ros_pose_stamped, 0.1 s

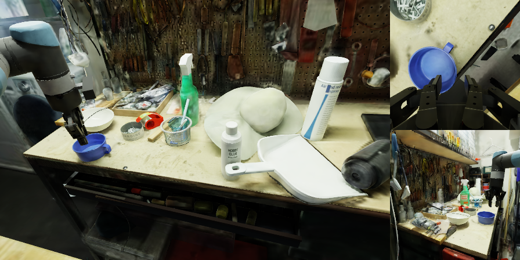R 378 -113 107, 8 6 -99, -79 -61 -10, 36. Camera -20 -600 443, 79 27 -55, 27 -96 -7
pose: {position: {x: 0.3780, y: -0.1128, z: 0.1072}, orientation: {x: -0.897, y: 0.440, z: -0.021, w: 0.046}}
gripper: {position: 0.0360}

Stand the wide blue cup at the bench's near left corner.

pose: {position: {x: 0.3779, y: -0.1120, z: 0.1027}, orientation: {x: -0.897, y: 0.440, z: -0.021, w: 0.047}}
